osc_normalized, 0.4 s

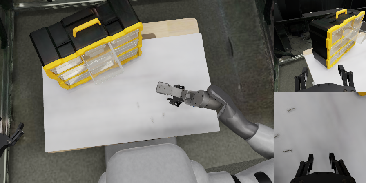R 340 -145 93, 32 31 -89, 91 -36 20, 37. L 257 437 321, 90 -35 -26, -36 -93 1, 72. Camera 131 27 1132, 22 -2 -97, -11 -99 0

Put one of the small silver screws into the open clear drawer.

[-0.019, 0.221, -0.095, -0.293, -0.036, 0.634, 0.30, 0.000, 0.000, 0.000, 0.000, 0.000, 0.000, -1.00]
